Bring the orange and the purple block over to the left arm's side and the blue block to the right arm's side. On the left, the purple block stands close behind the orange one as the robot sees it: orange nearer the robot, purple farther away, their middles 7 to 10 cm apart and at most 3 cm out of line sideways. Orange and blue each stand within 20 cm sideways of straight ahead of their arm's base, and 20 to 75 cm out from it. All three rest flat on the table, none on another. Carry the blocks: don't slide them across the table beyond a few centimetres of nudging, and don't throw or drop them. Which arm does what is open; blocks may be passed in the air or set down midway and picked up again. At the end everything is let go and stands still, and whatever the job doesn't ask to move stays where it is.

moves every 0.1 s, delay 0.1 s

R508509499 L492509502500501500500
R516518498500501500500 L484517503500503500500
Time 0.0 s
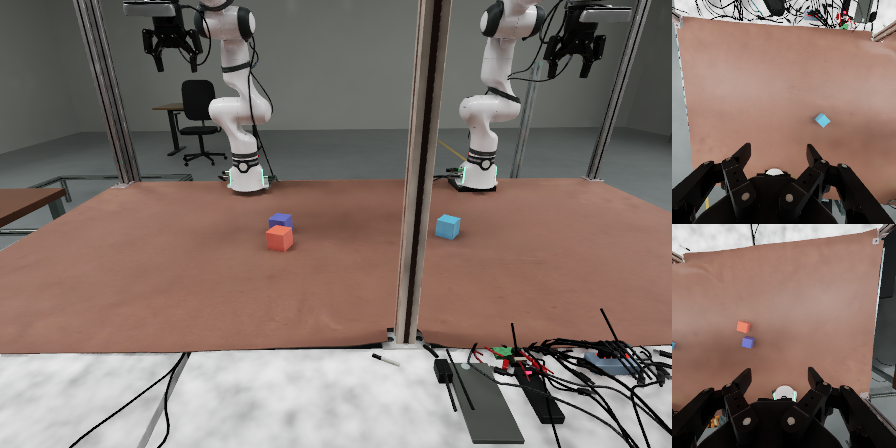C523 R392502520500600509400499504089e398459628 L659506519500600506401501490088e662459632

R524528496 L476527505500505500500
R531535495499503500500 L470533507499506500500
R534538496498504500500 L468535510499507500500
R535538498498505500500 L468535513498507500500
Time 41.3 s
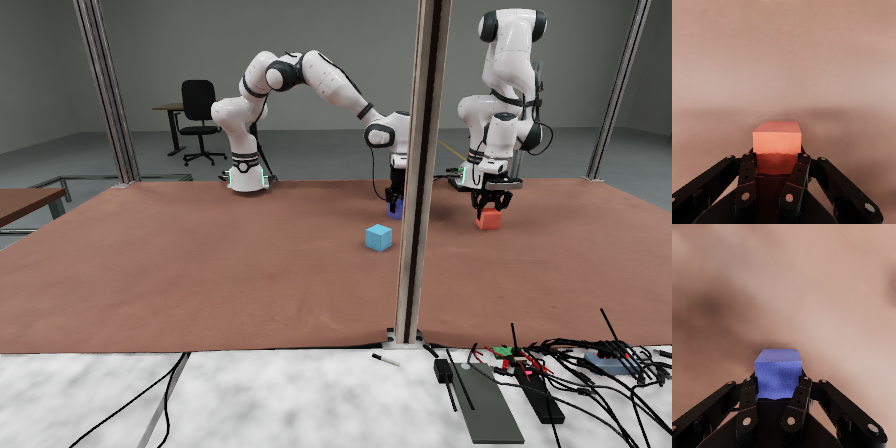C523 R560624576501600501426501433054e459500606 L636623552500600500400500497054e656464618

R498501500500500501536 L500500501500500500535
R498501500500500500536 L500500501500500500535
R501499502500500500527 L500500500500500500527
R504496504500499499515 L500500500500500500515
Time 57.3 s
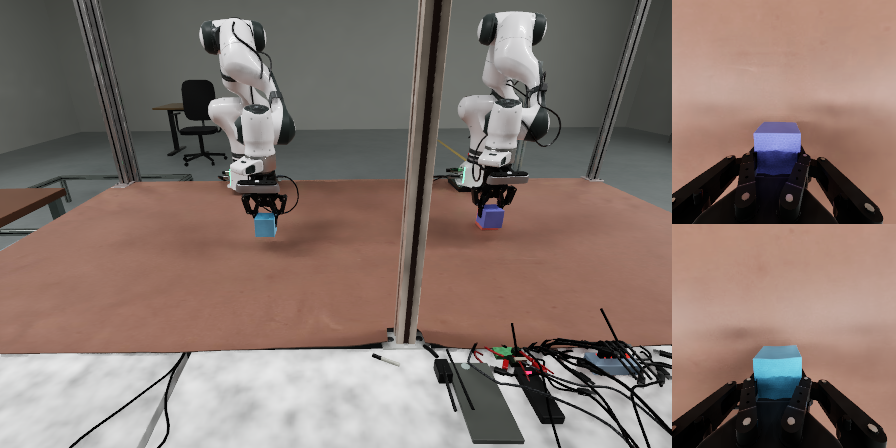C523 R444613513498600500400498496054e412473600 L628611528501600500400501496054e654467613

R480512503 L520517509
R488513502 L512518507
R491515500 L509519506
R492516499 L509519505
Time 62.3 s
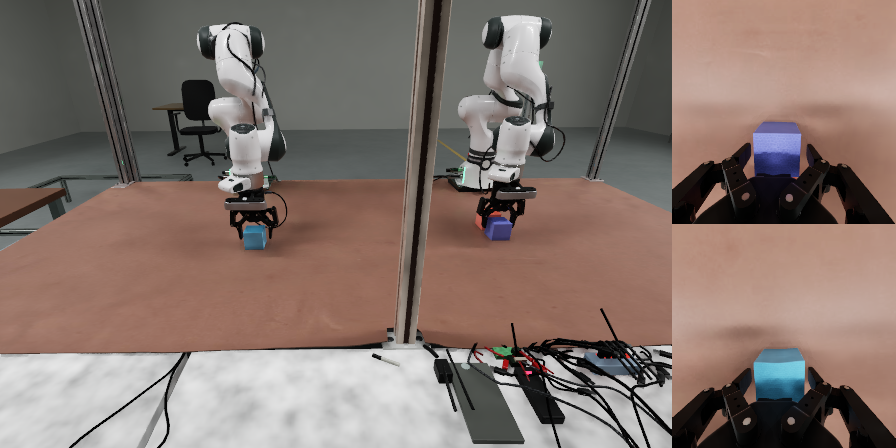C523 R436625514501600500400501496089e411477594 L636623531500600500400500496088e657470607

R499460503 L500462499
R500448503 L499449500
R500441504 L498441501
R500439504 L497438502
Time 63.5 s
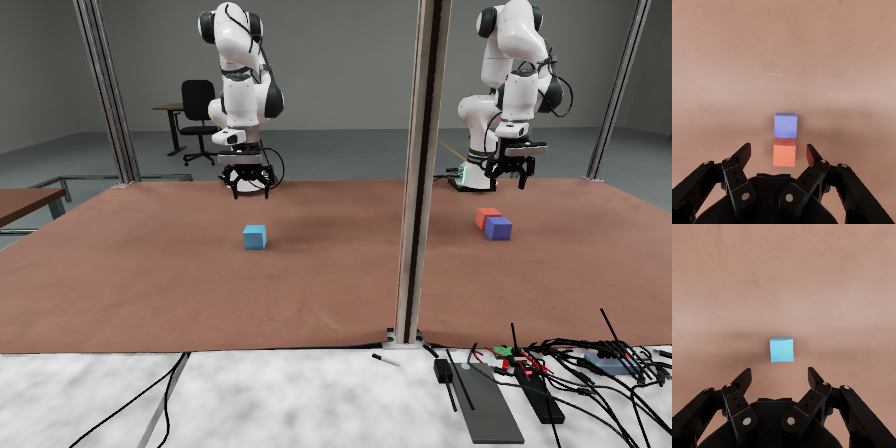C523 R436592514500600500400500497089e407464613 L638590531504600499400503494088e658460630

L493502499501502504500
L493502499501502504500
L494502498501502503500
R499501499 L496502498
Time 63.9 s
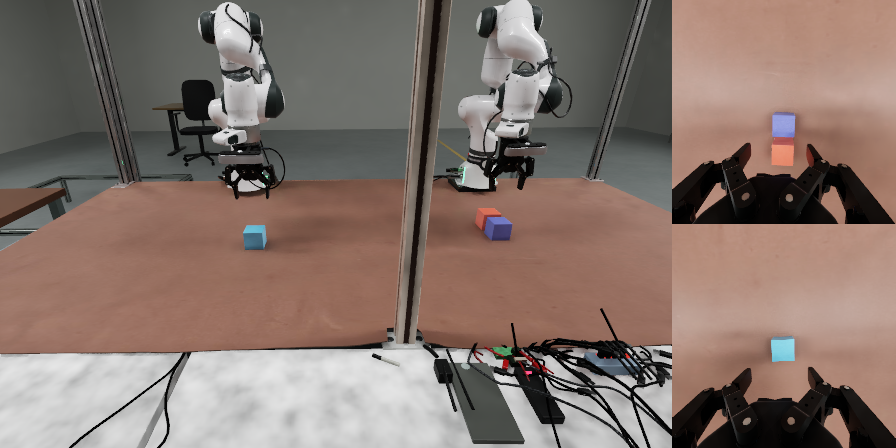C523 R436592515500600500400500496089e407464613 L637590531501600500400501495088e658460630

R499501499 L497502498
L498502497
L499502497
L499502498
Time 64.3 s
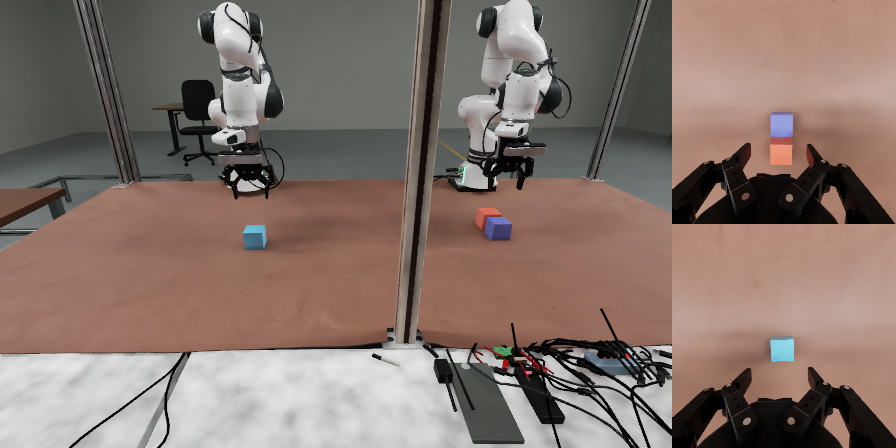C523 R436592515500600500400500496089e407464613 L636590531500600500400500497088e658460630

L500502498
hold
hold
hold
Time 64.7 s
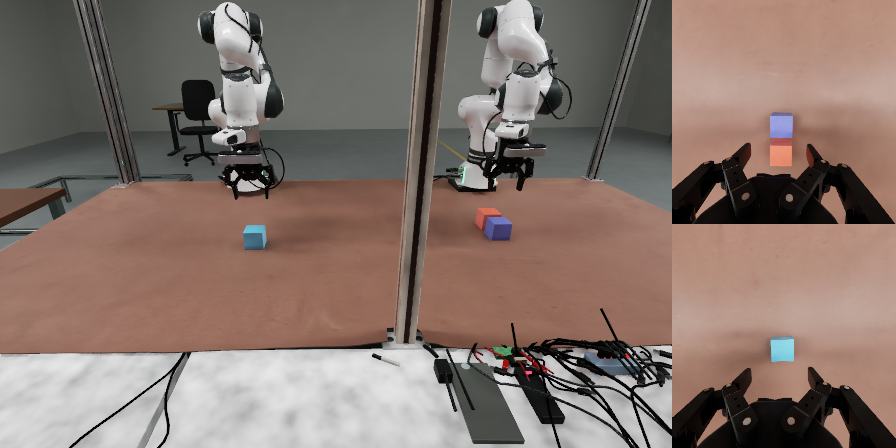C523 R436592515500600500400500496089e407464613 L636591530500600500400500496088e658460629

hold
hold
hold
hold
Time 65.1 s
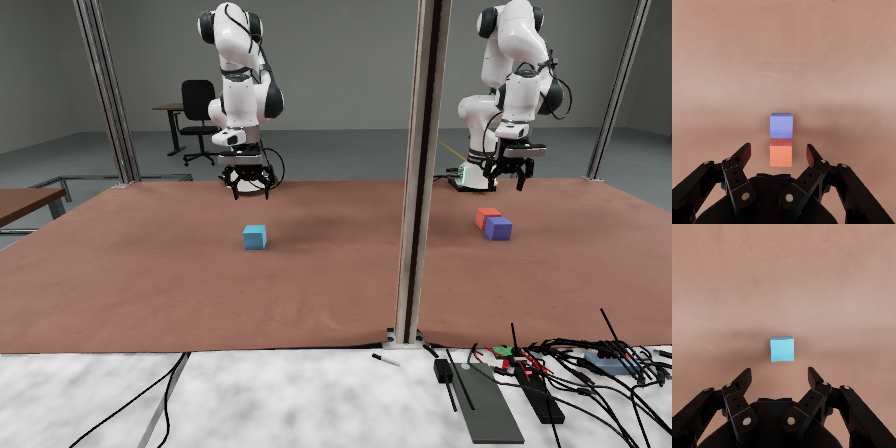C523 R436592515500600501400500496089e407465613 L636591530500600500400500496088e658460628

hold
hold
hold
hold
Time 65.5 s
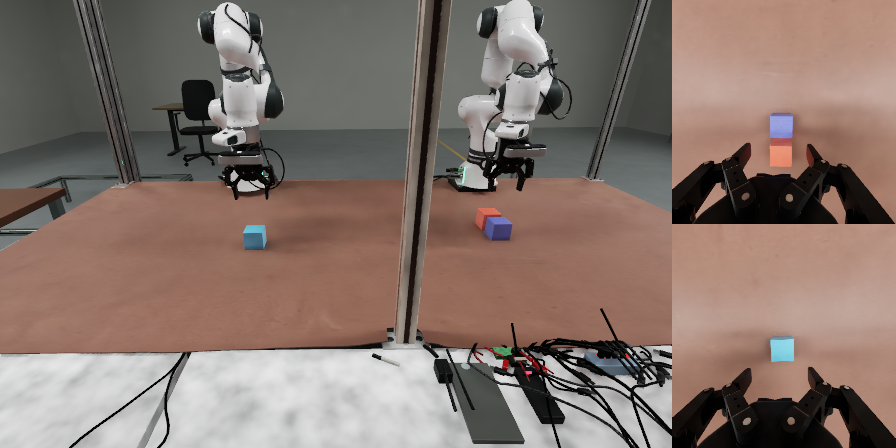C523 R436592515500600501400500496089e407465613 L636591530500600500400500496088e658460628

hold
hold
hold
hold
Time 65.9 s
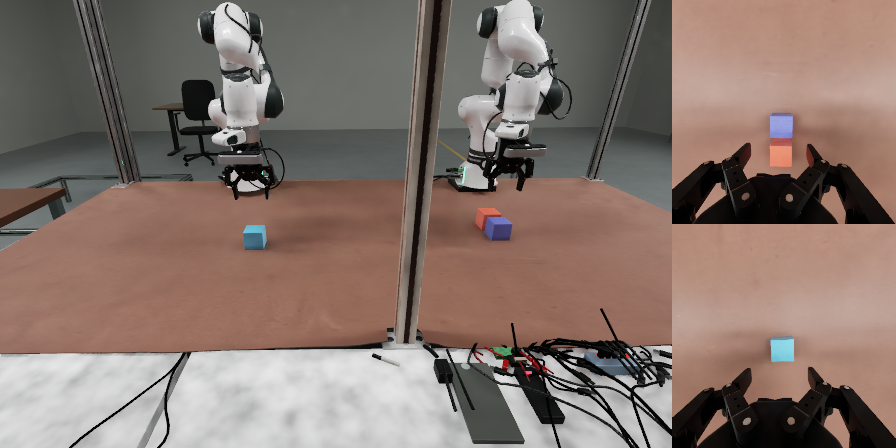C523 R436592515500600500400500496089e407465613 L636591530500600500400500496088e658460628

done
